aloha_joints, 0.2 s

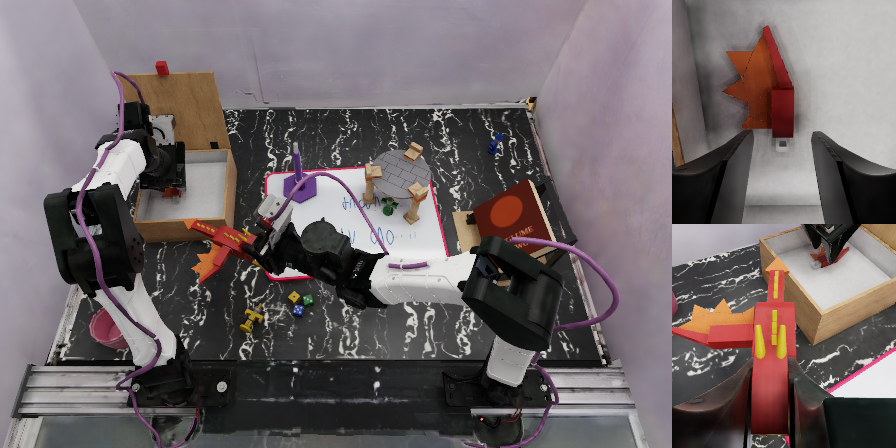R joints 65 101 56 38 1 0, 229 168 188, 44 89 -13, 90 -44 2, 20. L joints 11 110 83 -35 3 6, 434 382 84, 47 2 -88, 6 -100 1, 46. Camera -168 12 930, 51 -1 -86, 0 -100 1
[0.190, 1.920, 1.451, -0.610, 0.057, 0.112, 0.51, 1.136, 1.758, 0.970, 0.668, 0.019, -0.007, 0.22]

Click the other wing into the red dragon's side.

[0.186, 1.952, 1.452, -0.554, 0.053, 0.108, 0.52, 1.136, 1.758, 0.970, 0.668, 0.019, -0.007, 0.00]
